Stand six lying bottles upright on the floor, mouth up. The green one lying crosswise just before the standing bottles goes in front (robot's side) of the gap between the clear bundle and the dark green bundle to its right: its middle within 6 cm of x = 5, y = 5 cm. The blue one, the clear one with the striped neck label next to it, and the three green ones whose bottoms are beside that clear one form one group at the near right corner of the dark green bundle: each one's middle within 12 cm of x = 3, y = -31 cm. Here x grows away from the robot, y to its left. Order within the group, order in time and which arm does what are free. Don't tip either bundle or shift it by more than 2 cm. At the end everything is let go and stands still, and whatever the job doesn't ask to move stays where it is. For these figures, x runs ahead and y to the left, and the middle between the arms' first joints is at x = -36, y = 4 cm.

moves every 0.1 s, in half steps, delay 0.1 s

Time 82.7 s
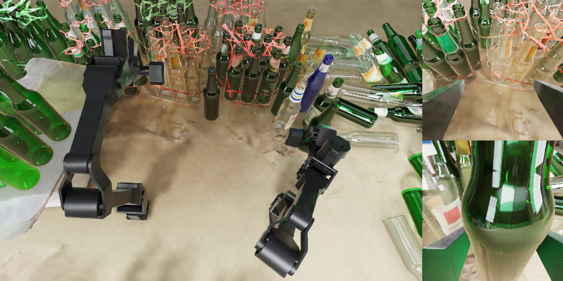C562 R589680361523533592597501475062 L448646387502567574600500498085

R510512522
R510512522
R508512521
R506510517
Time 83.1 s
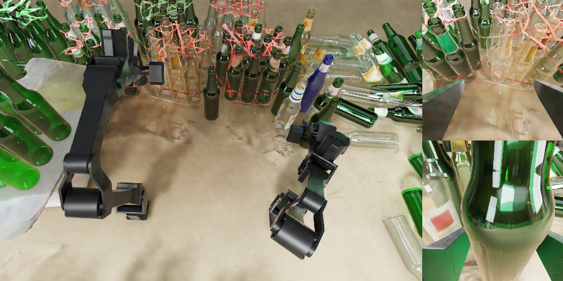C562 R591682365523533592597502475062 L448646387502567574600500498085

R505512512
R504508509
R501512505
R501518503
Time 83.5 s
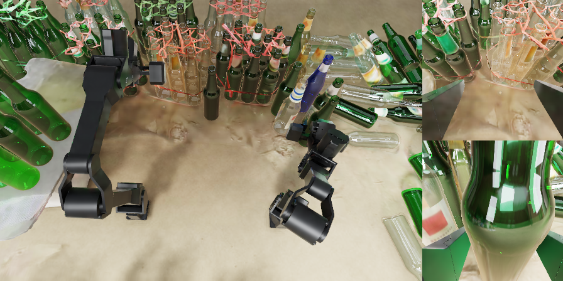C562 R592684367523533592597501475062 L448646387502567574600500498085

R500512500500500500525
R500500500500498500525
R500500500500500500522
hold
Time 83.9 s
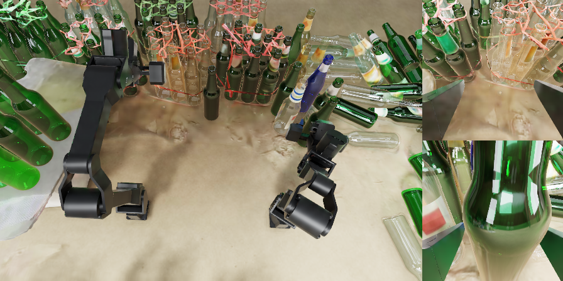C562 R592685368523532592597501476086 L448646387502567574600500498085

R495500488
R493494477
R496496484
R495496485497504501500
